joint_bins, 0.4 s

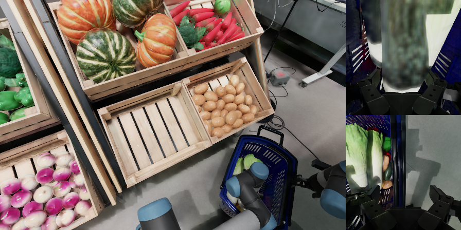R joints -217 -104 92 -78 -90 -15, 387 -372 429, 0 0 -100, -38 -93 0, 85. L joints -237 -78 95 -103 -103 -44, 357 -170 239, -23 -7 -97, -22 -97 12, 76. Camera 128 195 1267, 59 9 -81, 14 -99 -1

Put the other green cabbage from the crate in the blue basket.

128 128 128 128 128 128 255 128 128 127 129 128 128 125
